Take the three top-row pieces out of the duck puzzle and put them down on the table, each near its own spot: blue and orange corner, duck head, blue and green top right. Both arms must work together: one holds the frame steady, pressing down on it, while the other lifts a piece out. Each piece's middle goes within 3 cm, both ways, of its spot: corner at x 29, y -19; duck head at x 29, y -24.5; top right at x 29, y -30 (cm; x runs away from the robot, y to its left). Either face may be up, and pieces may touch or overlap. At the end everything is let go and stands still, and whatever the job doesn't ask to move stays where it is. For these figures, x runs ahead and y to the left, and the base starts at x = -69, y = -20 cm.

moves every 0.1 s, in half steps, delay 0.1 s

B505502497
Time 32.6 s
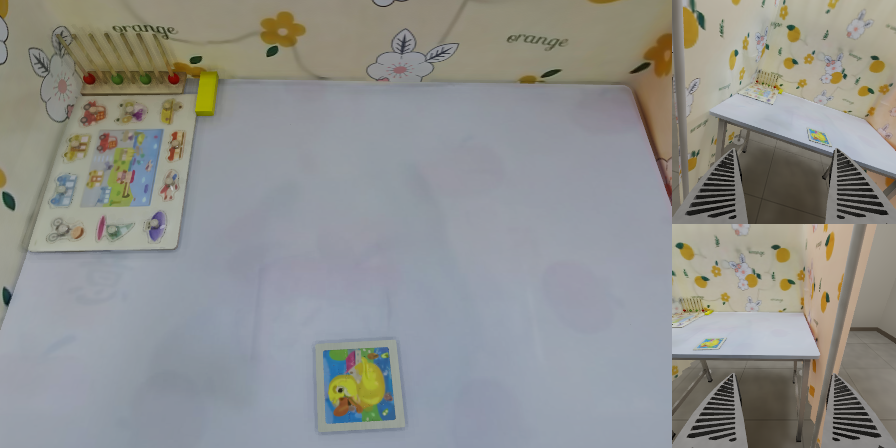C565 R589604162502537593600499499119e566562001 L459600163501534594595470510119e474562000 E500530

B509504497
B514506496
B517508496
B519509496
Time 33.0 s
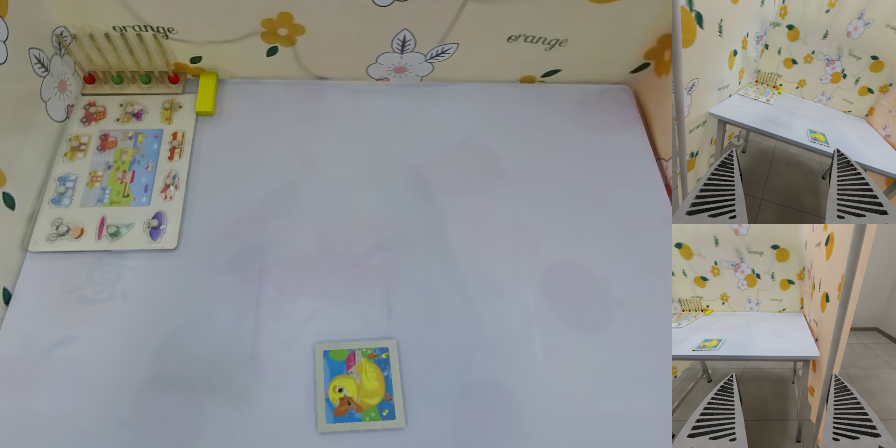C565 R589604164502537593600499498119e565562002 L459600165501534594595470510119e472562001 E500530

B520510496
B520510496
B520510495
B520510495
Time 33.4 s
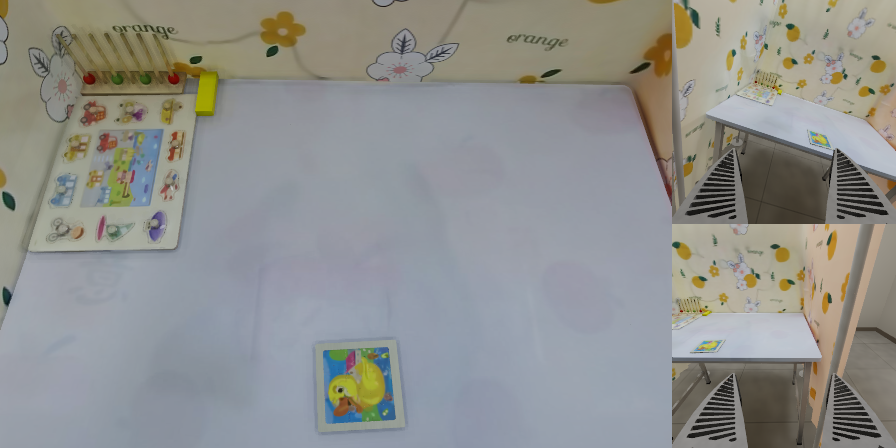C565 R587604168503537593600499497119e562562006 L457601170502535594595470509119e470562006 E500530

B520510496
B520510496
B520510496
B520510495
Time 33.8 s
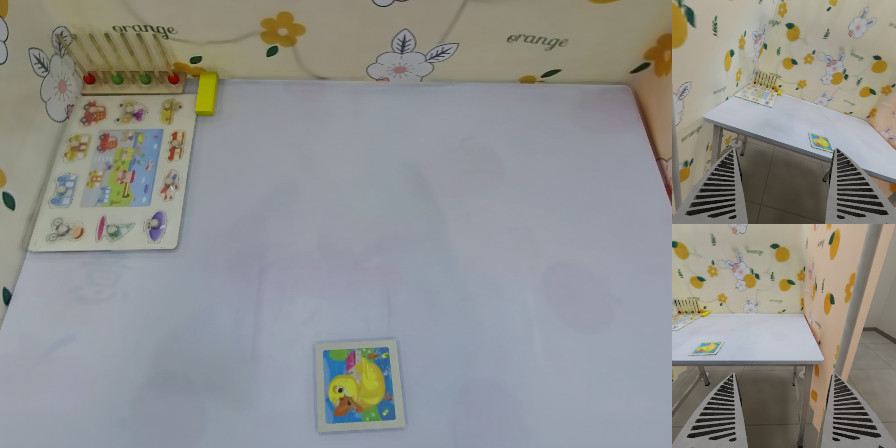C565 R586604171503537593600499497119e560562010 L456601174503535594595470508119e467562010 E500530

B520510495
B520510496
B520510496
B520510496
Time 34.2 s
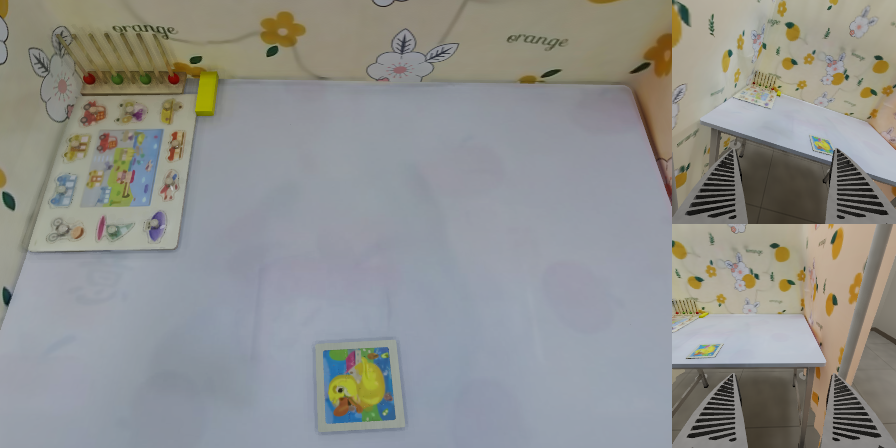C565 R585604175504537593600499496119e557562014 L455601179503535594595470508119e464562015 E500530

B520510496
B520511495
B520511495
B520511496
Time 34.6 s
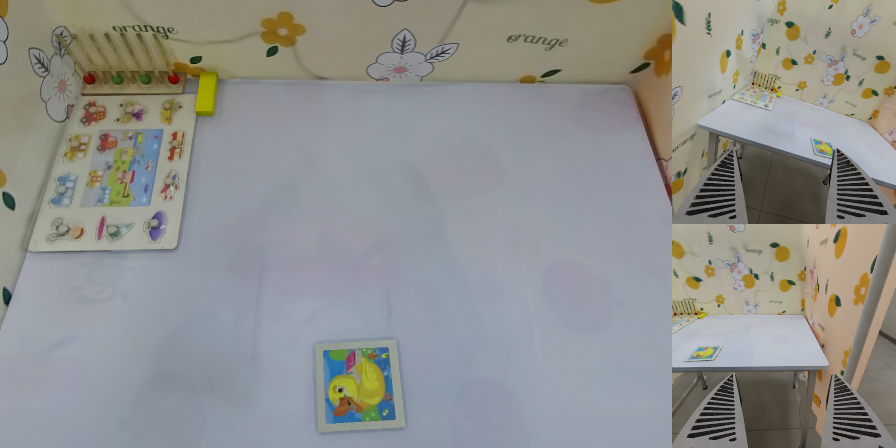C565 R583604180505537593600499495119e554562019 L453601185504535594595470507119e461562021 E500530

B520510496
B520510496
B520510496
B520510495
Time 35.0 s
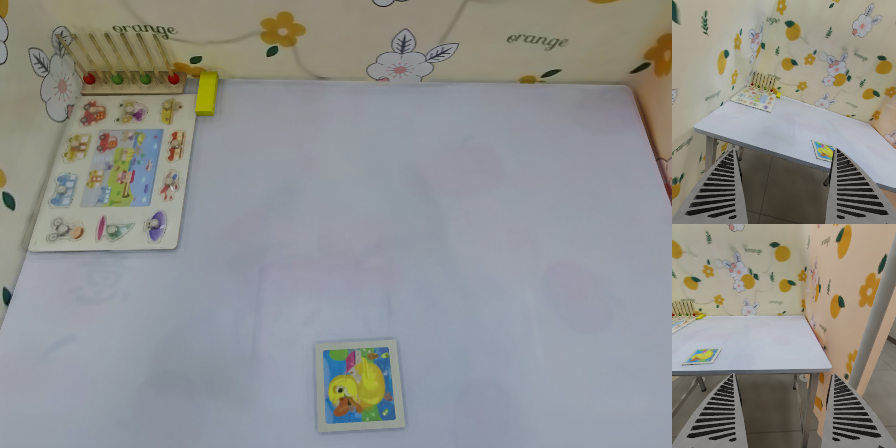C565 R581604184506537593600499494119e551562023 L451601190505535594595470506119e458562026 E500530

B520510495
B520510495
B520510496
B520510496
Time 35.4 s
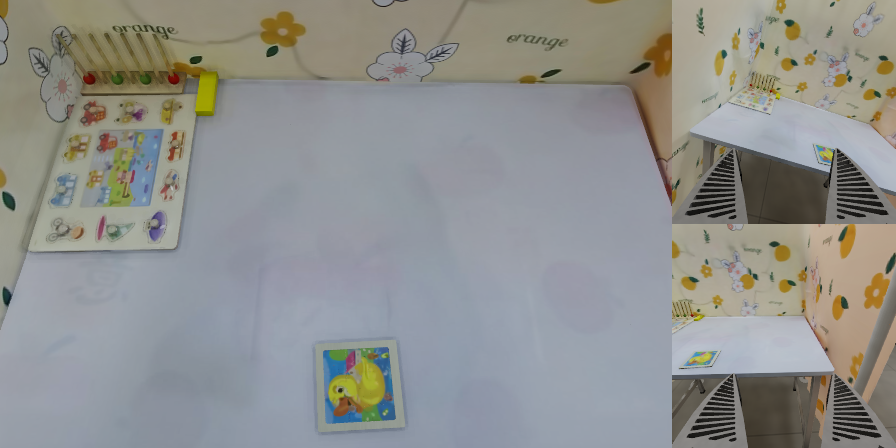C565 R580604188507537593600499493119e548562028 L450601195506535594595470505119e456562031 E500530

B520510496
B520511496
B520511495
B520511495
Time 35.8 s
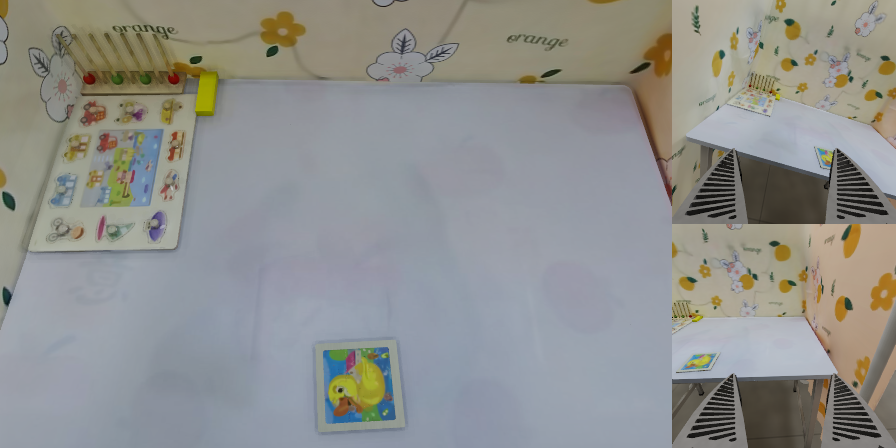C565 R579604191507537593600499493119e546562031 L449601200506535594595470505119e453562035 E500530

B520510495
B520510496
B520510496
B520510496
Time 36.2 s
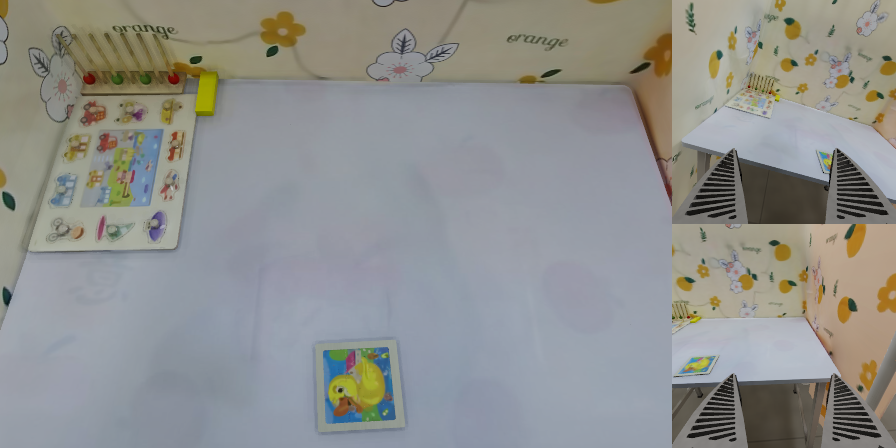C565 R577604196508537593600499492119e543562036 L447601205507535594595470504119e450562040 E500530

B520510496
B520510496
B520510496
B520510495
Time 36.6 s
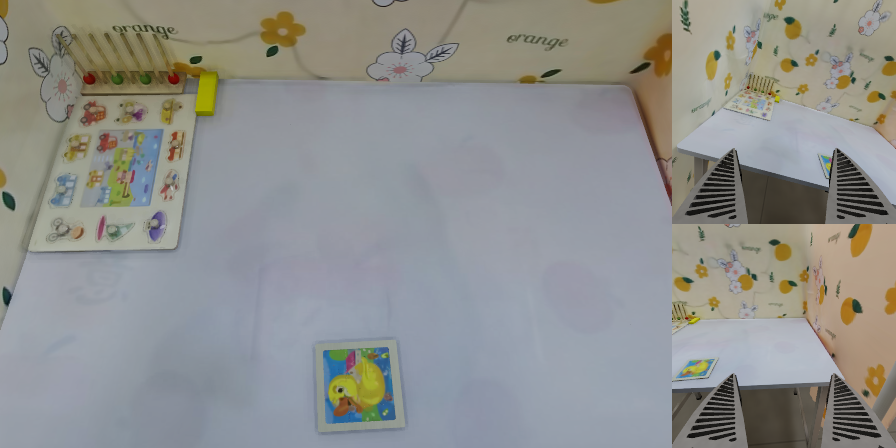C565 R576604200509537593600499491119e540562041 L446601211508535594595470503119e448562046 E500530

B520510495
B520511495
B520511496
B520511496
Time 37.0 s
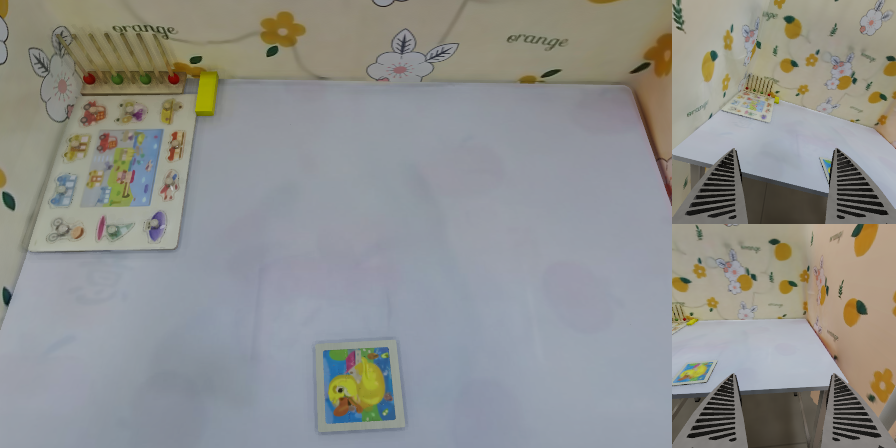C565 R574604204510537593599499490119e537562045 L445601216509535593595470502119e445562051 E500530

B520510496
B520510496
B520510495
B520510496
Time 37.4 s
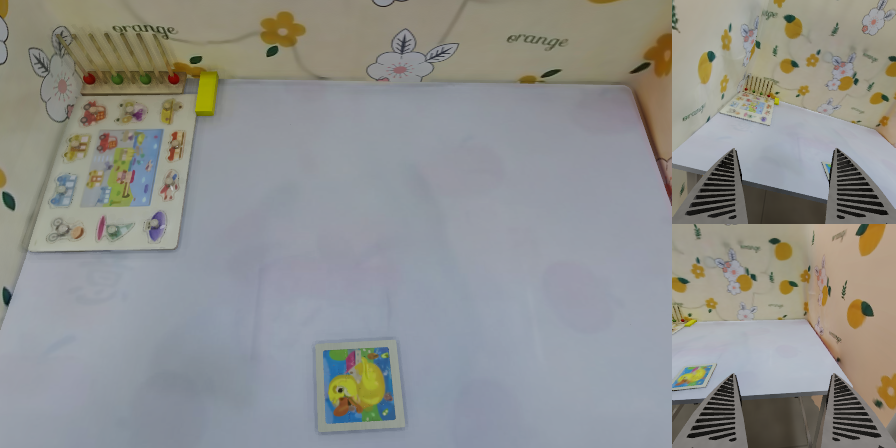C565 R573604208510537592599499489119e535562050 L444601221509535593595470501119e442562056 E500530

B520510495
B520510496
B520511496
B520511496
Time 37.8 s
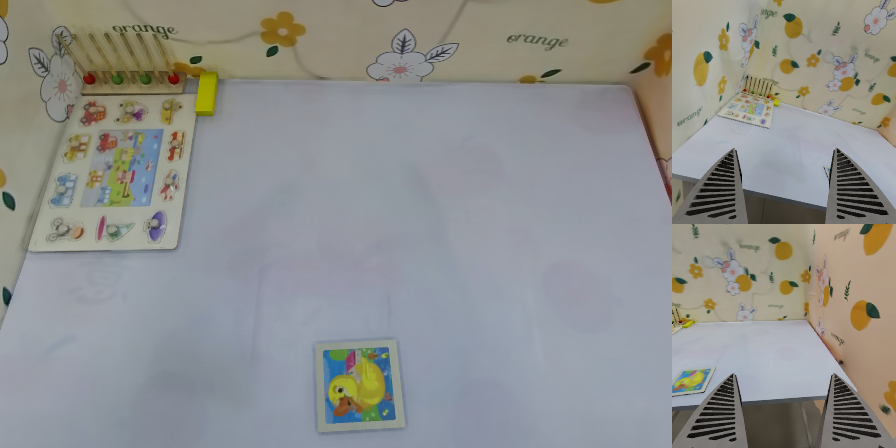C565 R572604212511537592599499489119e533562054 L443601226510535593595470501119e440562061 E500530

B520511496
B520510495
B520510495
B520510495
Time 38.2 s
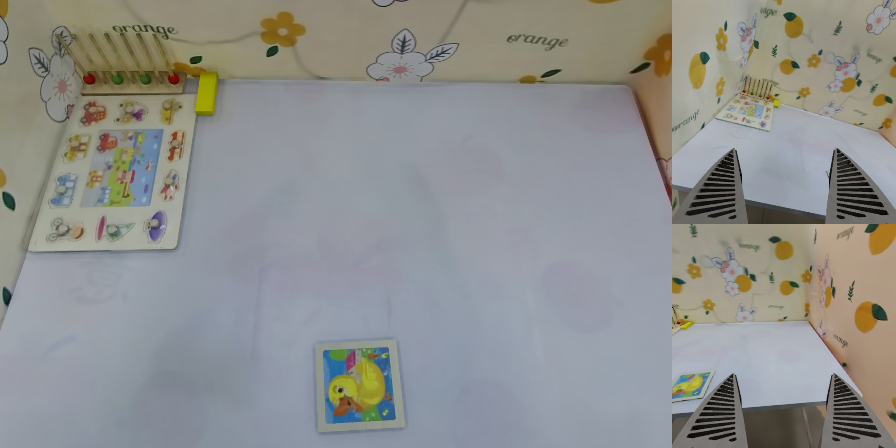C565 R570604217512537592599499488119e530562059 L441601232511535593595470500119e437562067 E500530

B520510496
B520510496
B520510496
B519510496
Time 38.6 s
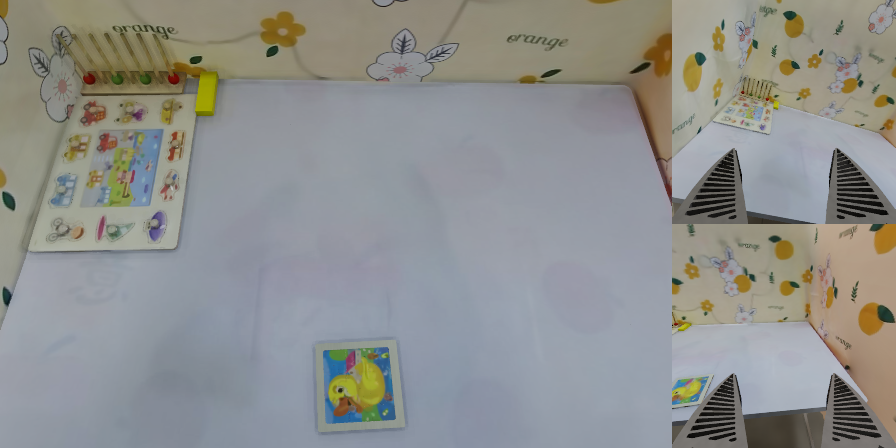C565 R569604220512537592599499487119e528562063 L440601236512535593595470499119e435562071 E500530

B519511495
B519511495
B520511495
B520510496
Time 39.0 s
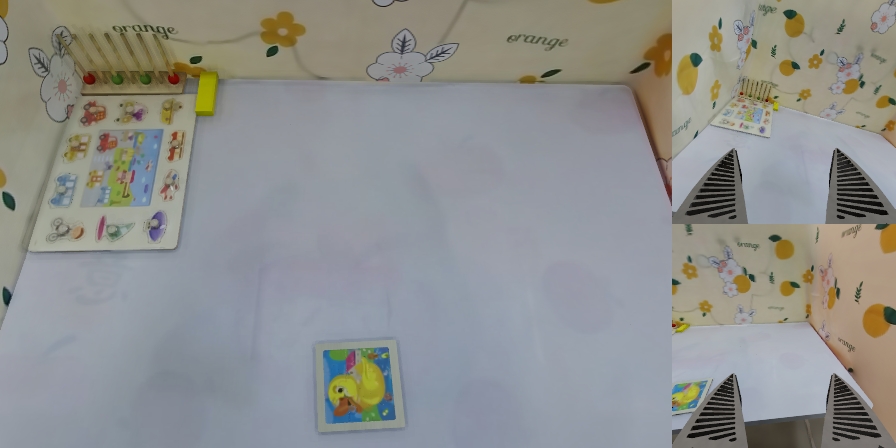C565 R568604224513537592599499486119e525562067 L439601241512535593595470498119e433562077 E500530

B520510496
B520510496
B520510496
B520511496
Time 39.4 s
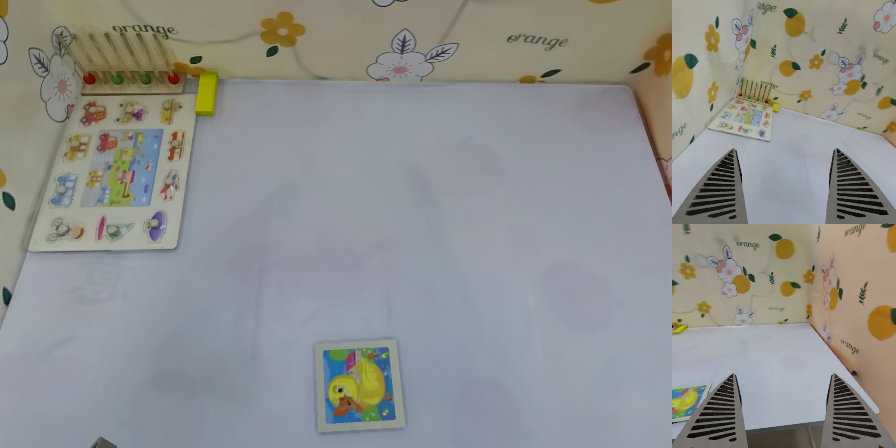C565 R567604229514537592599499485119e522562072 L438601247513535593595470498119e430562083 E500530

B520511496
B520511495
B520510495
B520510495
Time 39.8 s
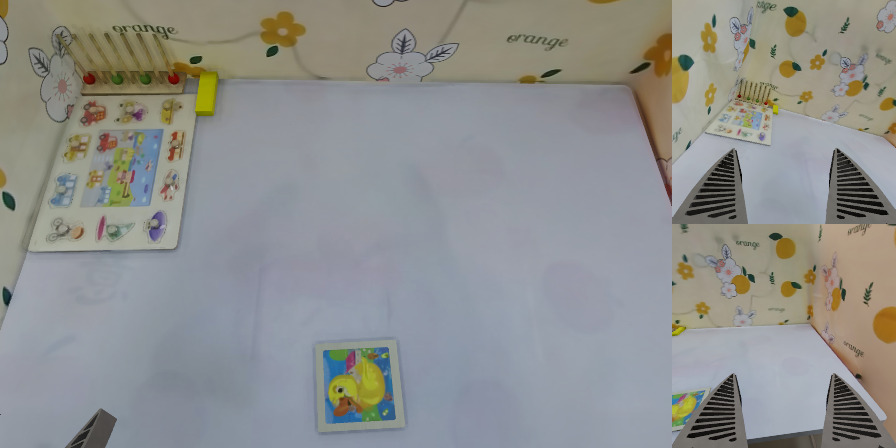C565 R566604233515537592599499485119e520562076 L437601252514535593595470497119e428562087 E500530

B520510496
B515508497
B511506498
B506504499
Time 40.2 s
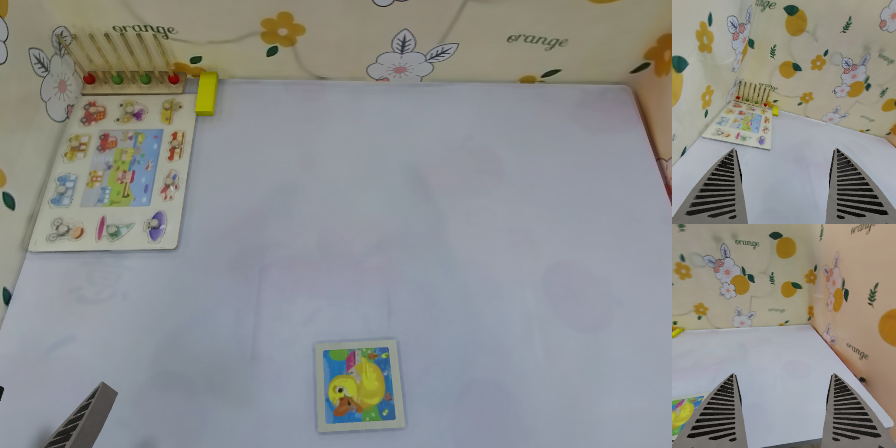C565 R565604237515537592599499484119e518562080 L436601257515535593595470496119e426562092 E500530

hold
hold
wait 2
R483508506498484498500 L513510504499502504500
R468514515495468495500 L526520510495506509500
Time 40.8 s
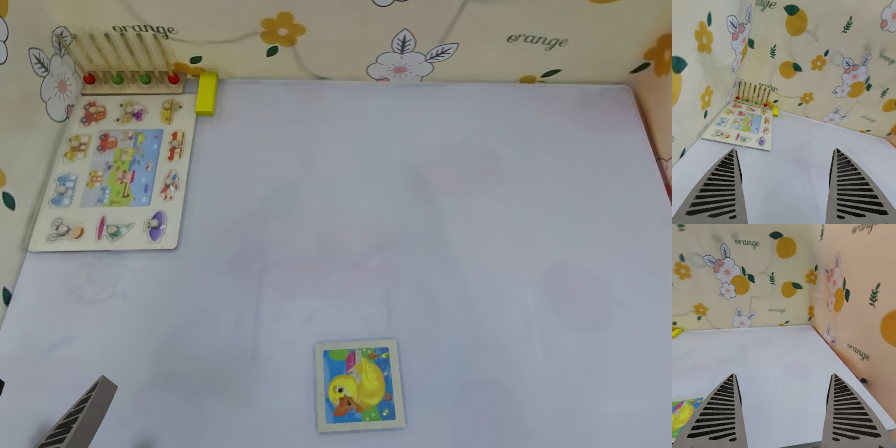C565 R564604238514537592599499486119e519563081 L437601258515535593595470496119e425563094 E500530

R458520518493462495500 L530526514495508511500e437532525
R456518518493462495500 L532524514496508513500e429532528
R458518518493462495500 L538524513496508513500
R458518520493462495500 L534524513496508513500
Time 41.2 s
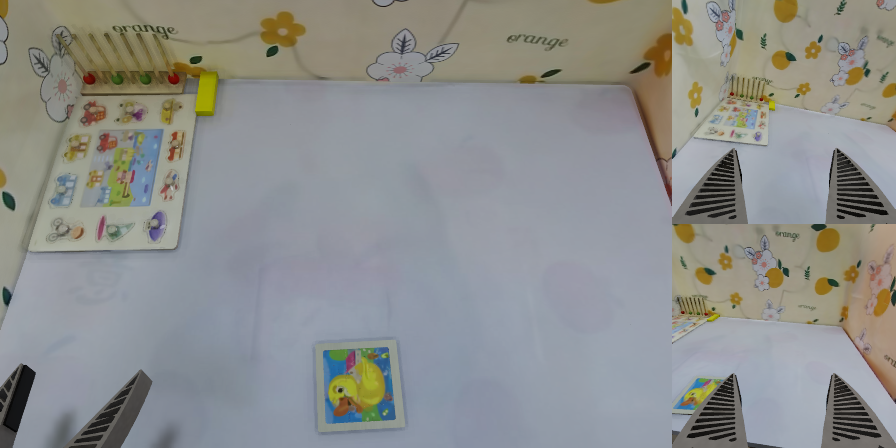C565 R555608241489541591599494515119e535572085 L443606260516539590597479492119e416569099 E500530

R460518520493462495500 L530524514495508511500
R460518520495460495500 L530524514495508511500
R460518520495460495500 L530524514496506513500
R462516519495462495500 L531524516498506512500
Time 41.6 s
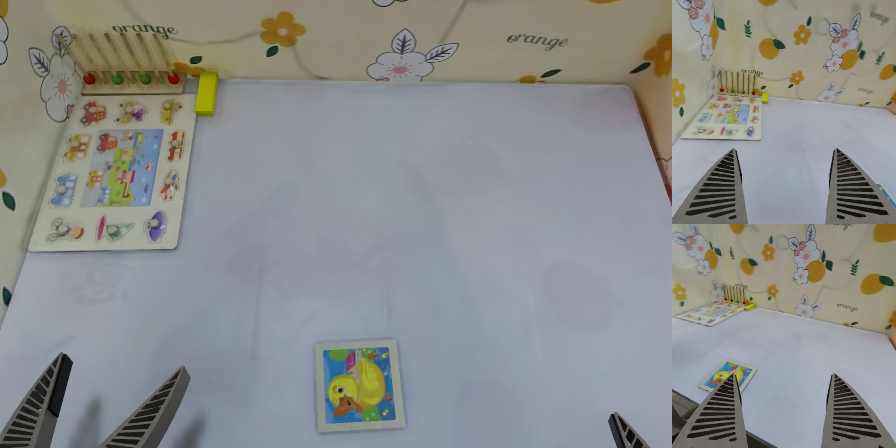C565 R547611244469545584592493538119e551580092 L449610262517543588598485488119e412575105 E500530

R464516519493462495500 L529522516498506512500
R466516519493462493500e601514572 L528524514496508513500
R469514521495462493500e598508577 L528524514496508513500
R466516519495462493500 L529522516496506513500
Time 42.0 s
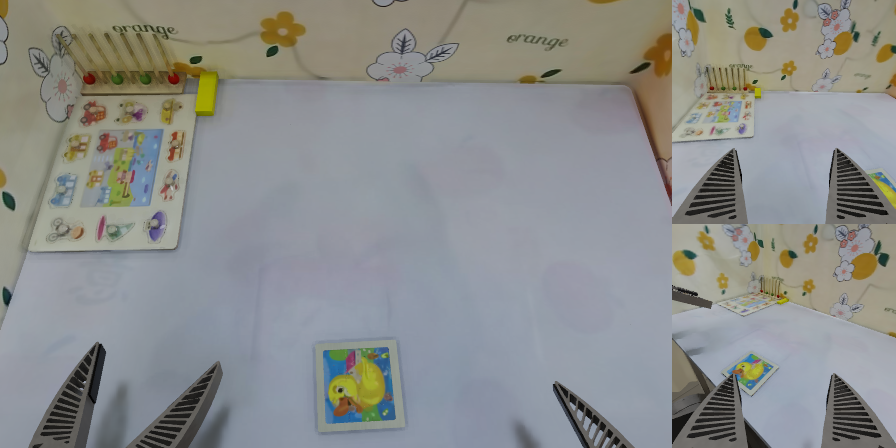C565 R539614247449550570578492562119e569584105 L455615264518547586598493484119e410583113 E500530

R465512521495462495500 L529522516496506513500
R465510523495462495500 L527522516496506513500
R469508525497462492500 L527522516496506513500
R469508525497462492500 L527522516498506512500
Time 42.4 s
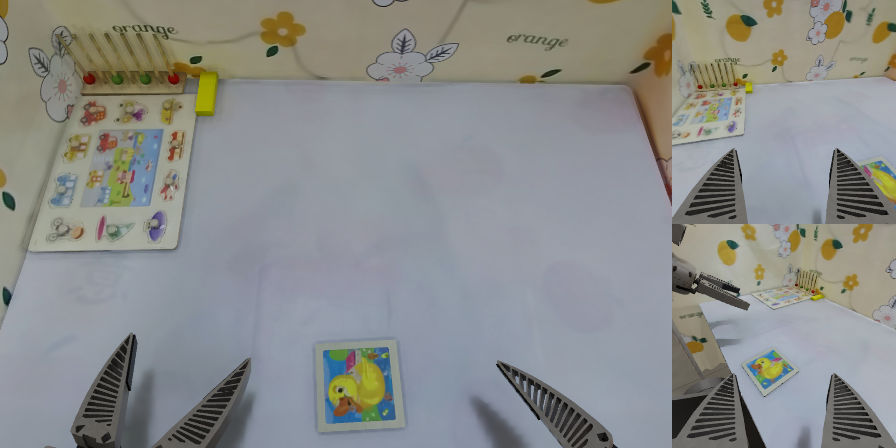C565 R529619250433555549555494583119e585584125 L462621266518552583598501479119e409591124 E500530

R471506526497462492500 L527522518498506512500
R474504530499462492500 L527524516496506513500
R476500532499462492500 L525522519496506513500
R479498535499464494500e537466618 L525520519496506513500
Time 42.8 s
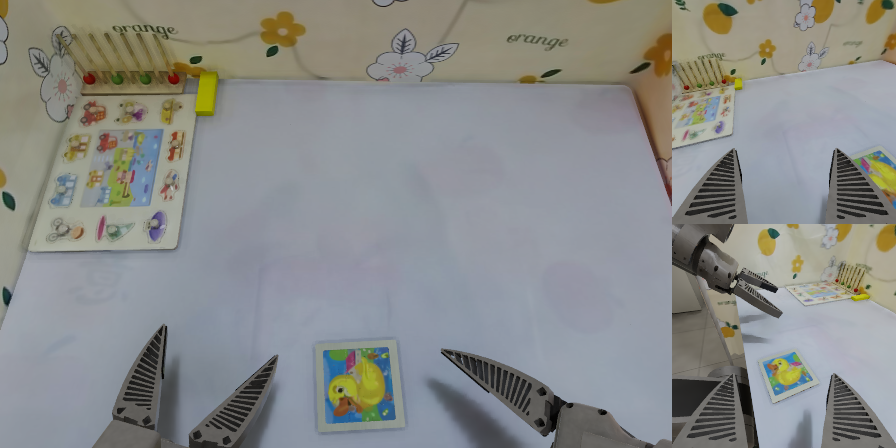C565 R520624251423559525529497596119e594581144 L468626269517556581596508474119e410596134 E500530

R497488535503482495500e533462572 L514510512499504506500
R505484538505484493500 L510508513499504506500
R487502520499478494500 L514514510499504508500
R484494529501478496500 L516514510497504508500
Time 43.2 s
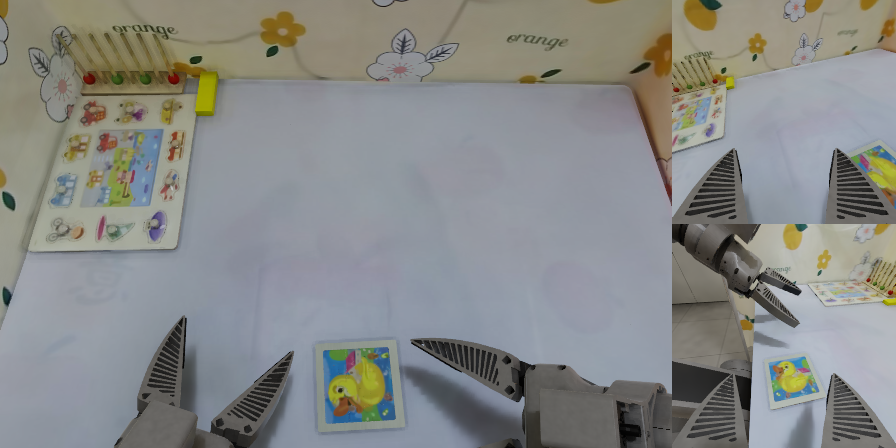C565 R517625253422562513515498599119e598578158 L472628271517558580595511471119e411599141 E500530

R492488525502488500500e509478547 L507508507
R493492519502492500500e516472538 L503504510501500504500
R503496522501492496500 L505506507501500504500
R497496519502490498500 L507506507499502504500
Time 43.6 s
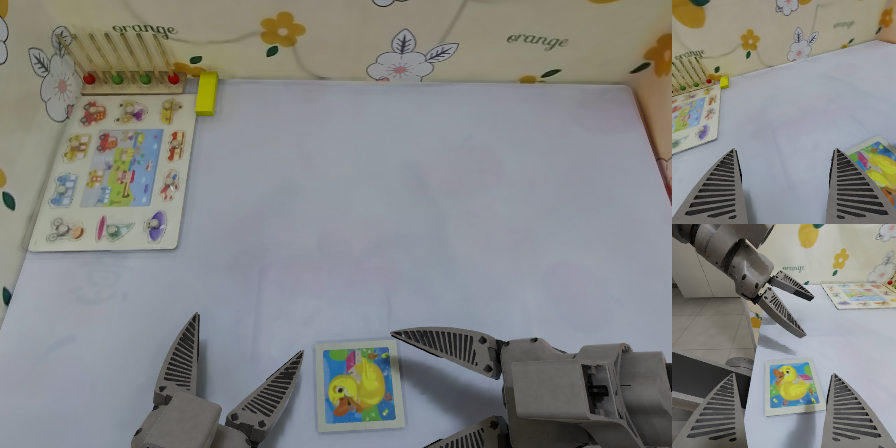C565 R514625255422563504504499600119e597576168 L474631271517560579594514469119e412600145 E500530

R492496513502490498500 L505506507
R492500511500490498500e503480536 L505506507499502504500
R491500509500490498500e508474539 L507506505
R501490524504492497500 L505504505501500504500
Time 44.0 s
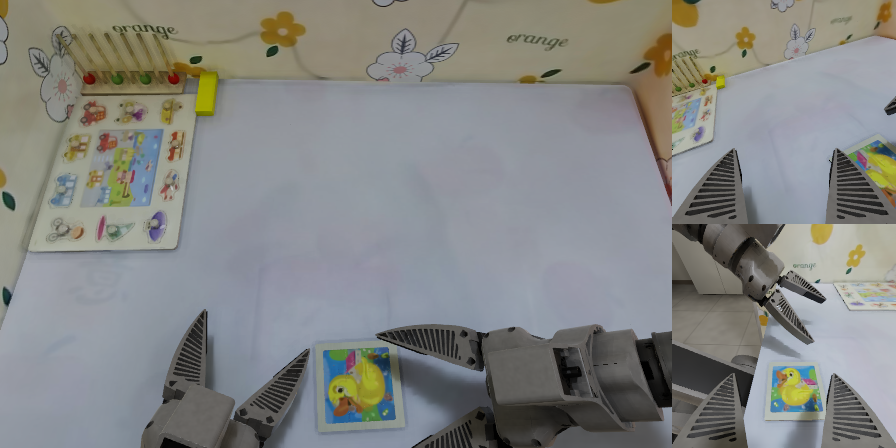C565 R512626256423564496495500600119e596575175 L476632272517561578593516467119e413601148 E500530

R501492518 L501504504
R501496508e503492510 L499500504
Re506492501 L497498505
R505496507 L496498503
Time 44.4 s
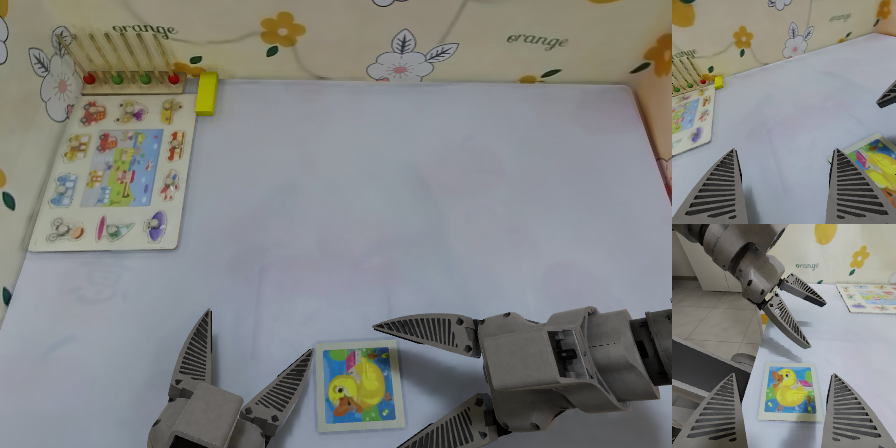C565 R512626257424564495493500600119e596573178 L476633273516561578593517467119e413602149 E500530

R501498506
R501498504
hold
hold
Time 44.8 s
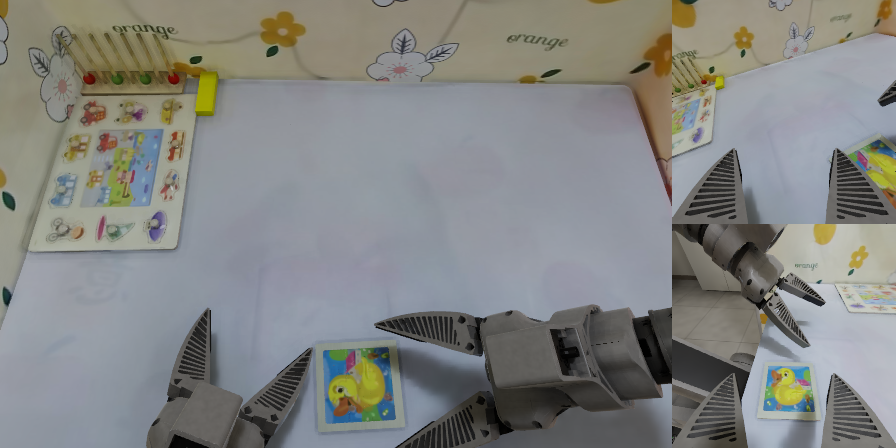C565 R512626257424564495493499600119e596573179 L476632273516561578593517468119e413602149 E500530

hold
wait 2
R481520495500502500460 L508516511
R460542488500502500460 L513532520
R448554477498500500460 L518536526
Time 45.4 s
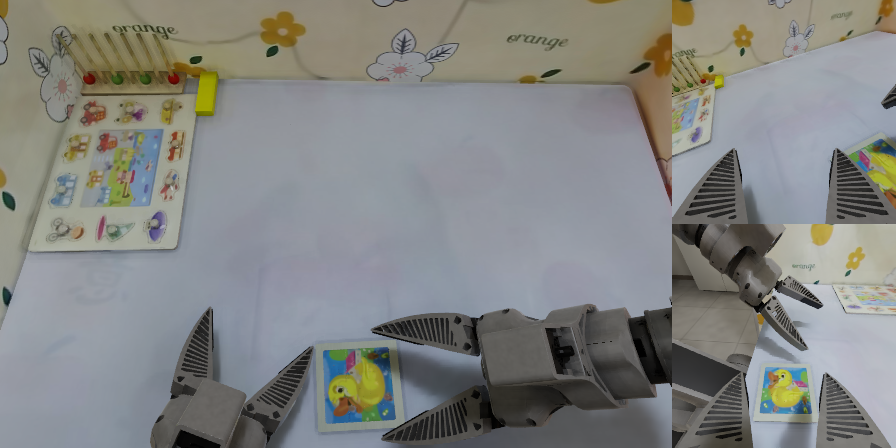C565 R509628258423564497494498600075e596574178 L477636274516561578593518468119e414602150 E500530

R453548480498500500460e497506496 L516532524
R465534485498500500460e504496499 L513522518
R477516497502502500470 L507514509
R477516497502500500486 L505508503
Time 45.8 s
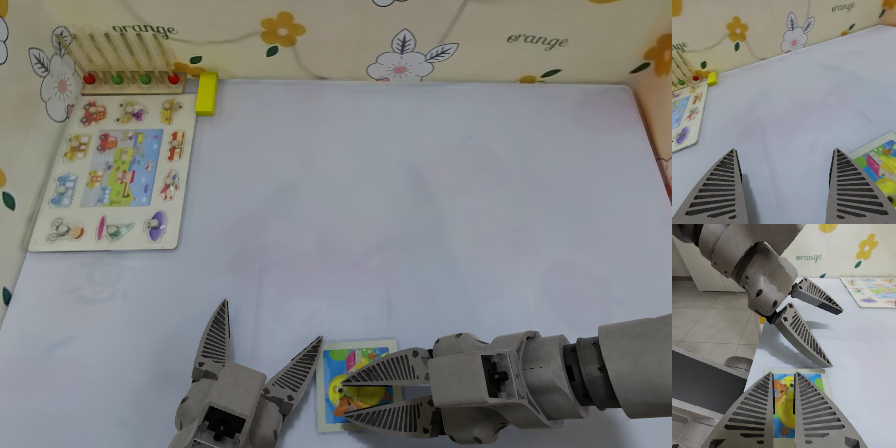C565 R502636255423564497495499600022e595575177 L479640278515561578593518468119e415602152 E500530

R478522489498500500495 L502508502
R480522491 L502508500
R487522492e502496502 L502508498
R491518493e505492503 L501508496
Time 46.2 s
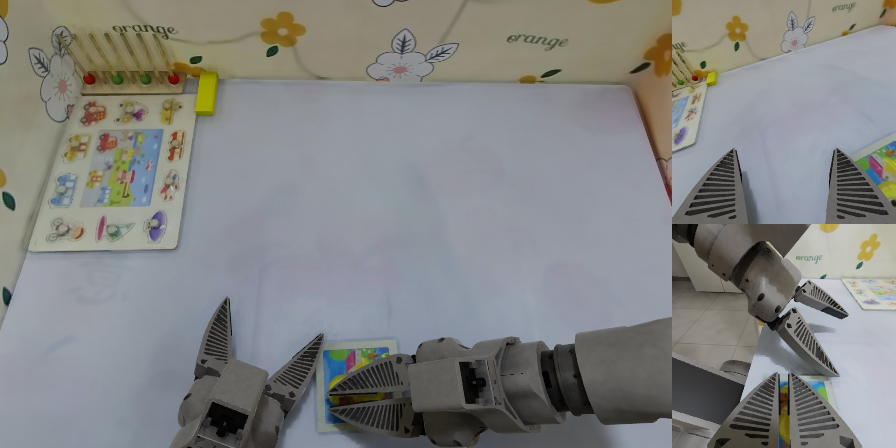C565 R497639253423563496495500600011e594576177 L479641279515561578593518468119e415602152 E500530

R497502505 L501506496
R498506502 L502504498
R498512500 L502504498
R498514500 L502504498
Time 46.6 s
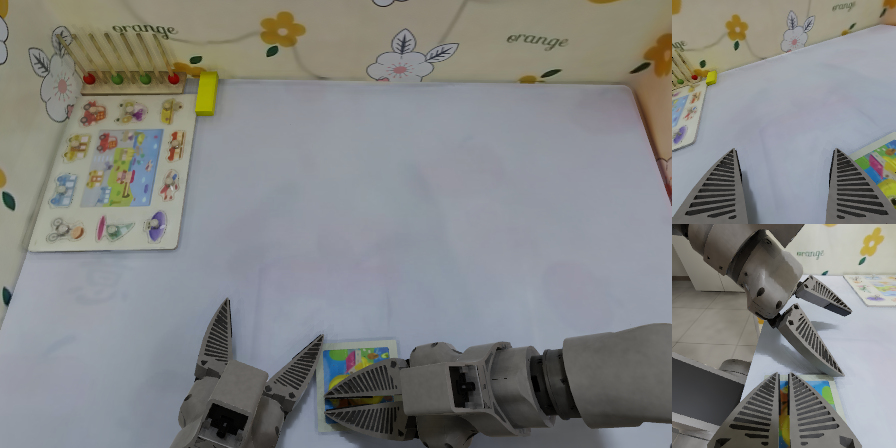C565 R497641253423564497496500600011e594576178 L479642278515561578593518468119e415602151 E500530

R498514498
R500510498e504494501
R499506496e506494501
R503496504
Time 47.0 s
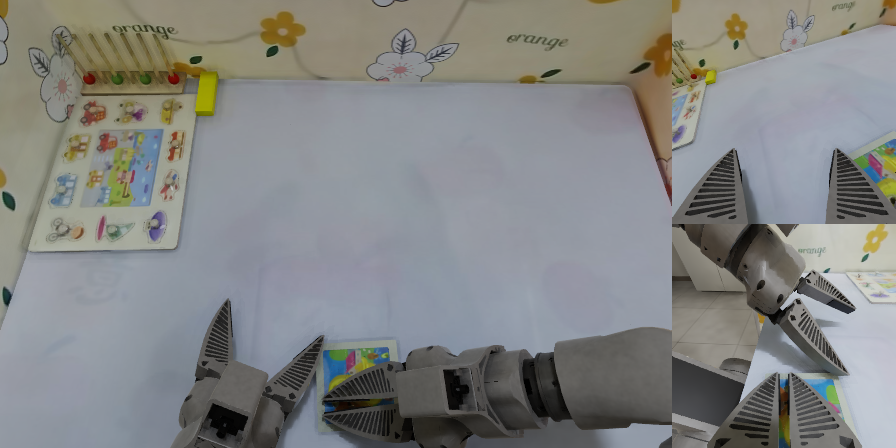C565 R496643253423564496495500600011e594576178 L479642278516561578593517468119e415602151 E500530

hold
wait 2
L502504500
L502508498
L499512496
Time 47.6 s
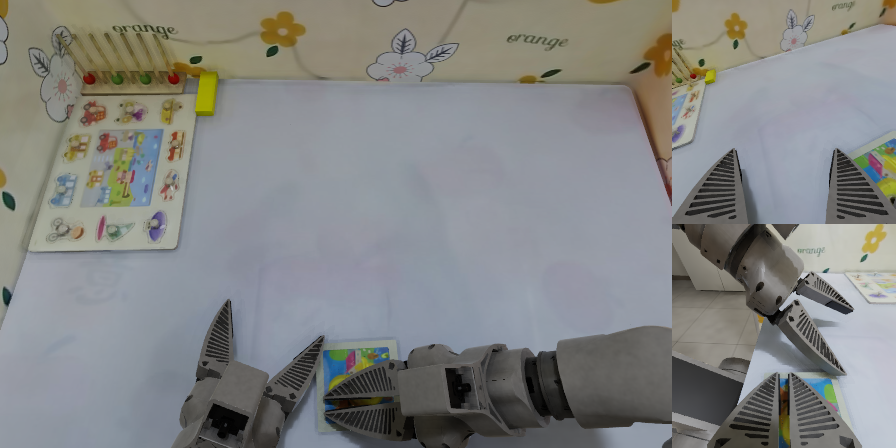C565 R496643253423564496495500600011e594576178 L480643278516561578593517468119e415602151 E500530

L499514496
L499514496
L497512494
L497512492
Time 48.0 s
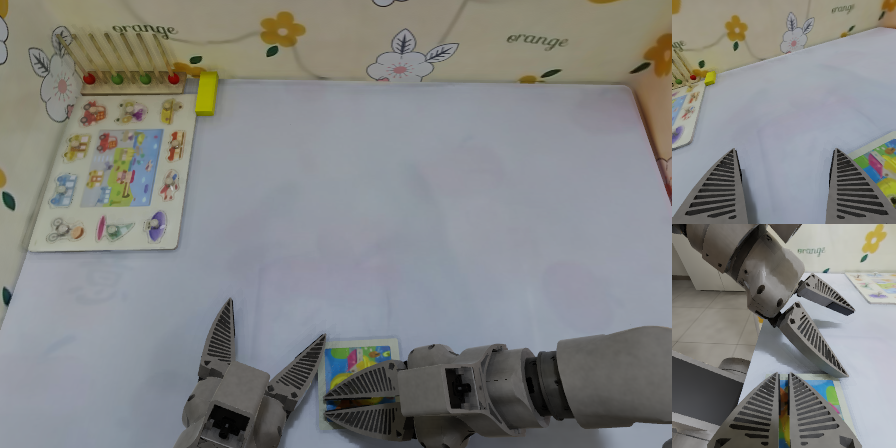C565 R496643253423564496495500600011e594576178 L480643279516559579593517468119e414602150 E500530

L497512492
L497512492
L497512492
L497512492
L497512492
L497512494
L497512494
L497512492
L497512492
L497512494
R503504504 L497512494
R505506505 L497512492
R505508503 L497512492
R502508500 L497512494
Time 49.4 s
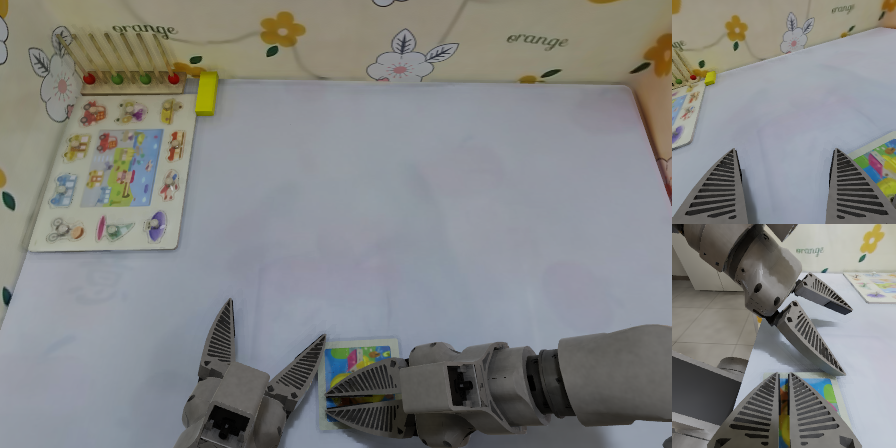C565 R497643254423564497496499600011e594576178 L480643279516559579593517468119e414602150 E500530

R502510498 L497512494
R503512495 L497512492
R503510495e506494501 L497512492
R503510493e506492501 L497512494
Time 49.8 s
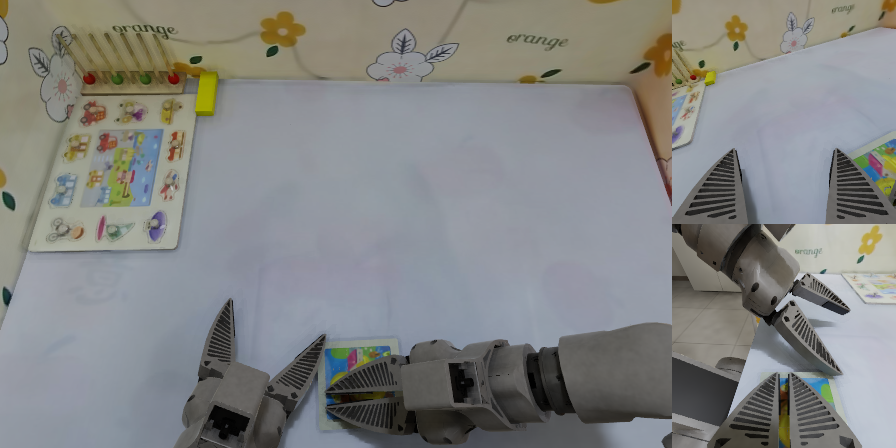C565 R497643255423563497496499600011e594576178 L480643279516559579593517468119e414602150 E500530

R506508497 L497512494
R506510497 L497512494
R505510495 L497512494
R504508497 L497512494
R504508497 L497512494
R504508497 L497512494
R504508497 L497512494
R504508497 L497512494
R504508497 L497512494
R504508497 L497512494
R503508495 L497512494
R504506497500502498509 L497512494
R504502499500502498509 L497512494
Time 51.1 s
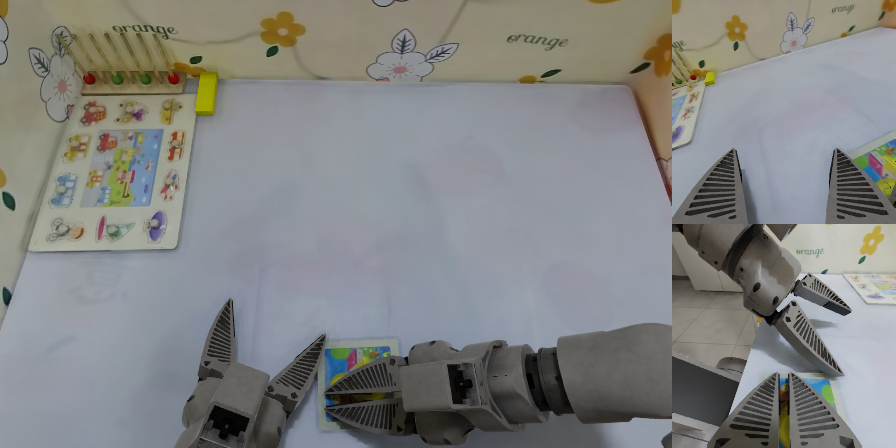C565 R497643255423563497495498600014e594575179 L480643279516559579593517468119e414602150 E500530

R504504497498500498506 L497512494
R504504497 L497512494
R504504497 L497512494
R502504498 L497512494
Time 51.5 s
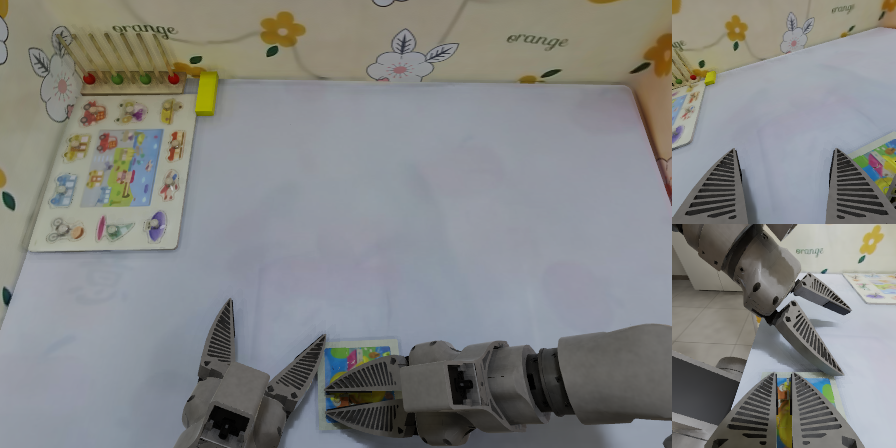C565 R497643254423563497495499600018e595575179 L480643279516559579593517468119e414602150 E500530

R502500498 L497512494
R502496498 L497512494
R500492498 L497512494
R498488500 L497512494
R502490498498500500500 L497512494
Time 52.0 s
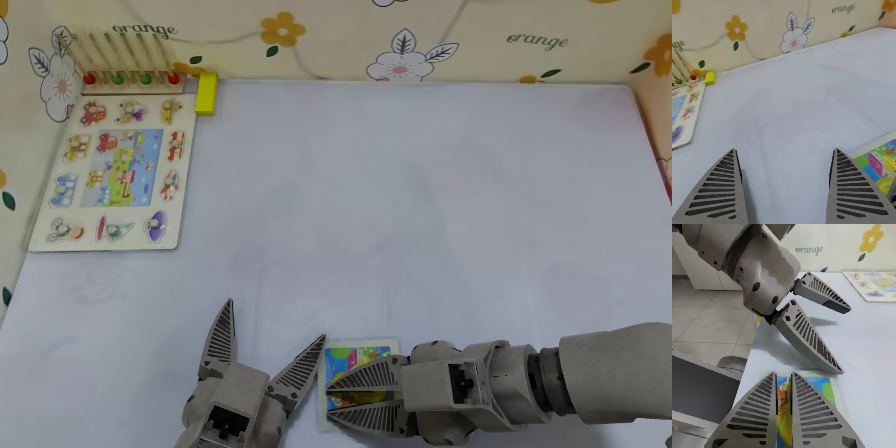C565 R497643254424564497496500600019e595574179 L480643279516559579593517468119e414602150 E500530

R505490495494500501500 L497512494
R507492495494500501500 L497512494
R508494499494500501500e506486511 L497512494
R510494497494500501500e506484513 L497512494
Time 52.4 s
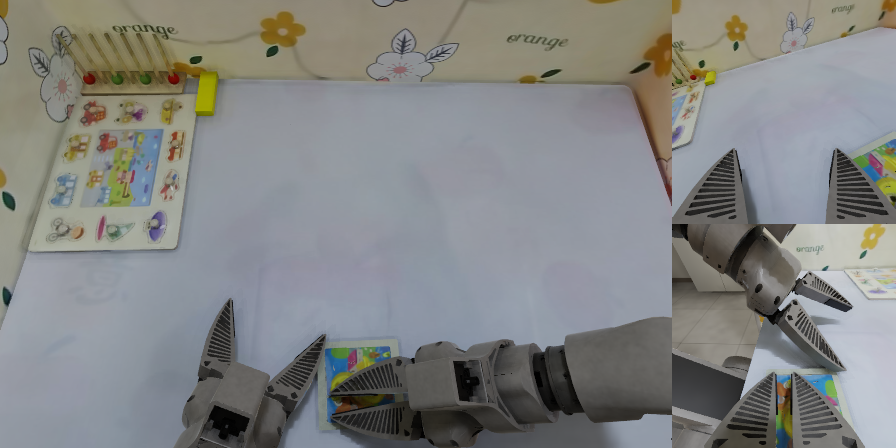C565 R499643252423564493496505600019e595573179 L480643279516559579593517468119e414602150 E500530

R509490507498500500500 L497512494
R503492504 L497512494
R498494500 L497512494
R496494499 L497512494
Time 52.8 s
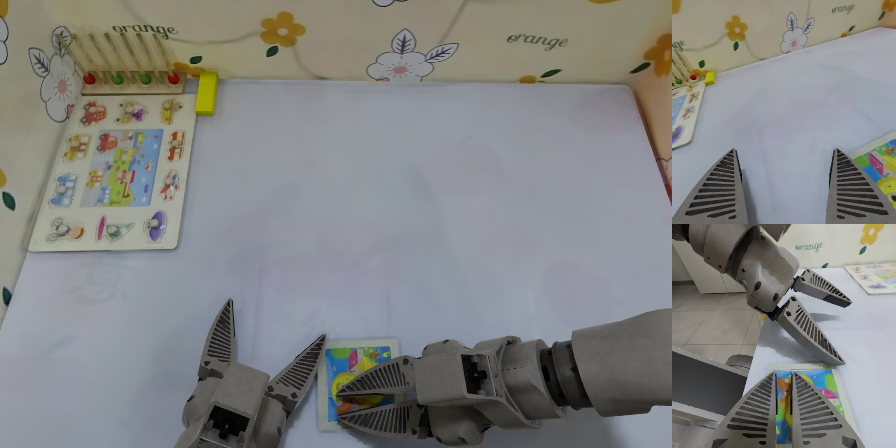C565 R500643253424565493496506600019e596572181 L480643279516559579593517468119e414602150 E500530

R496494499 L497512494
R496496499 L497512494
R496496501 L497512494
R498498500 L497512494
L497512494
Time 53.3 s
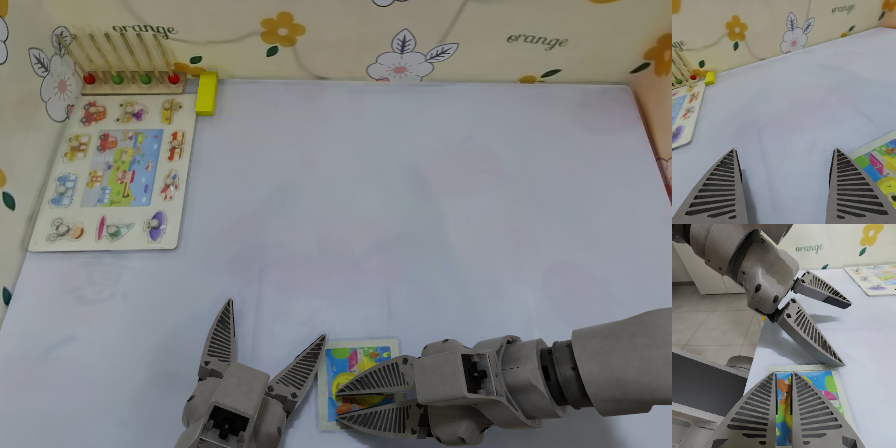C565 R500642253424564493496506600019e596572180 L480643279516559579593517468119e414602150 E500530

L497512494
L497512494
L497512494
L497512494
L497512494
R494502501504500499493 L497512494
R490504501508500499493 L497512494
R490506503510500501500 L497512494
R492508503508500499500 L497512494
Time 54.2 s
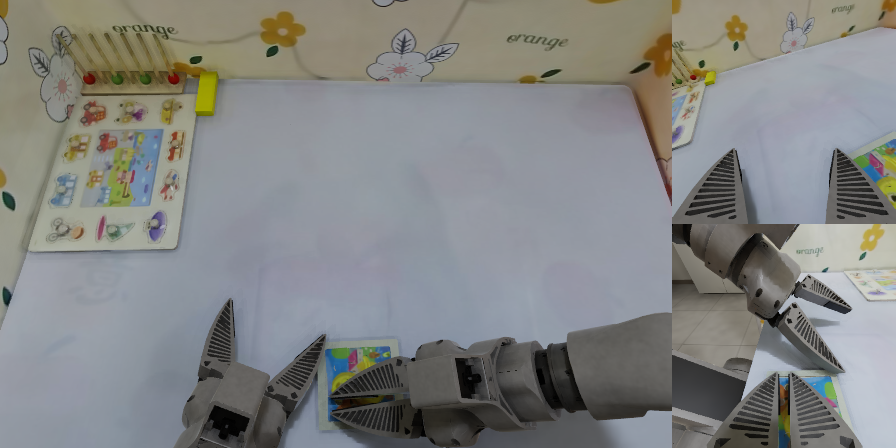C565 R498641253423564495495503600012e596572180 L480643279516559579593517468119e414602150 E500530

R496506503506500499500 L497512494
R501508504 L497512494
R505512503 L497512494
R507514503 L497512494
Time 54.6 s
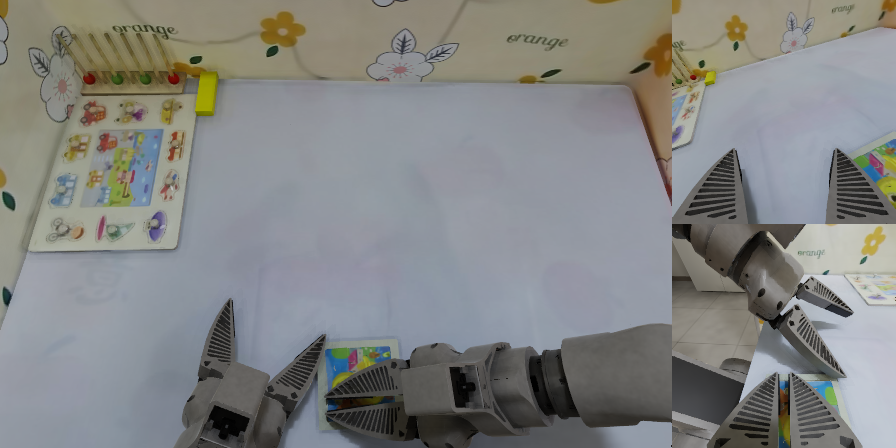C565 R497642253423564496495500600012e596572179 L480643279516559579593517468119e414602150 E500530

R505514503 L497512494
R505512503 L497512494
R503508504 L497512494
R502506502 L497512494
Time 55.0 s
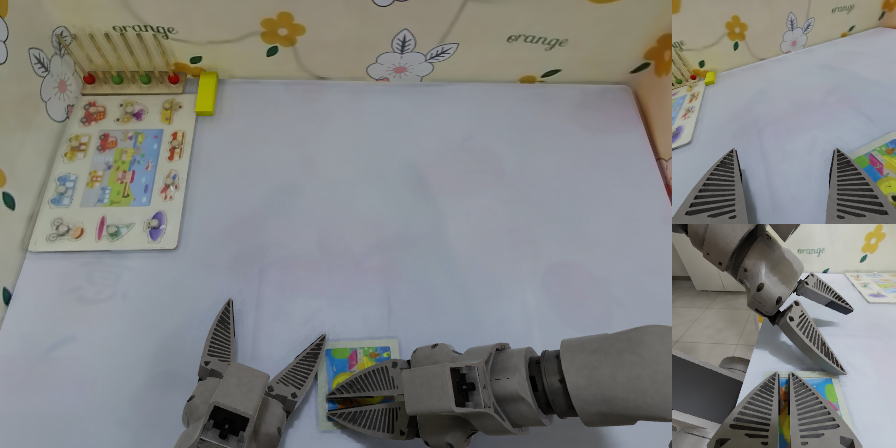C565 R497643253423563496495500600012e596573179 L480643279516559579593517468119e414602150 E500530

R504506501 L497512494
R505506503 L497512494
R505506503 L497512494
R502506502 L497512494
R502504502 L497512494
R502504502 L497512494
R502504502 L497512494
R502504502 L497512494
R502504502 L497512494
R502504502 L497512494
R502504502 L497512494
R502504502 L497512494
R502504502 L497512494
R502504502500502498509 L497512494
R502504502500502498509 L497512494
R502504502500500498507 L497512494
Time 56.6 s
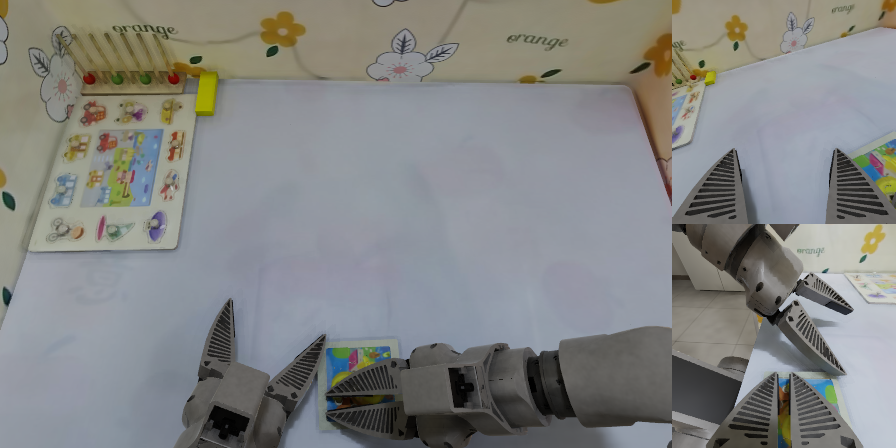C565 R497643254423564497495499600018e596573179 L480643279516559579593517468119e414602150 E500530

R504504501 L497512494
R504504501 L497512494
R504504499 L497512494
R502502500 L497512494
R502498500 L497512494
R502494500 L497512494
R502490502 L497512494
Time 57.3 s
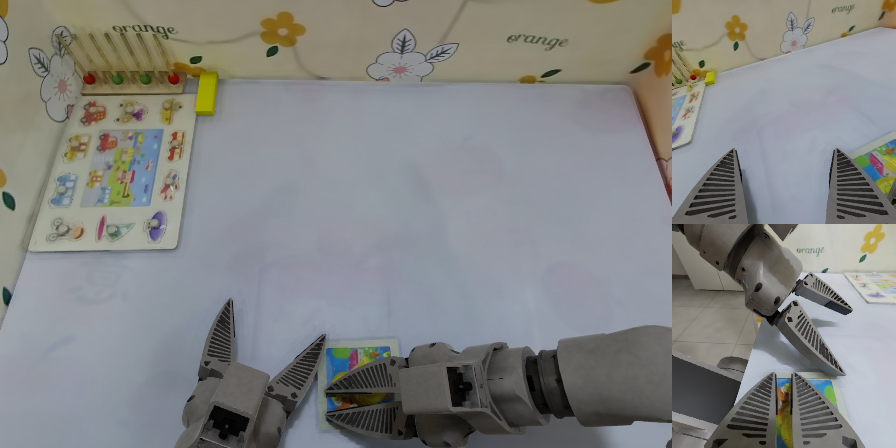C565 R497643254423564497495499600019e596573179 L480643279516559579593517468119e414602150 E500530

R508492499496500501500 L497512494
R512492496494500501500 L497512494
R512492498494502501500 L497512494
R512492500494502501500 L497512494
